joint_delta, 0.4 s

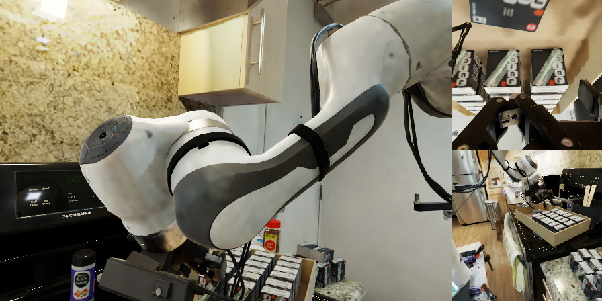R joints 10 24 18 -99 -48 96 132, 598 92 89, 5 -70 -71, 100 6 1, 56. Camera 330 532 325, 46 -89 0, -89 -46 5

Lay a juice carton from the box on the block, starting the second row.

R510500491500494497490499
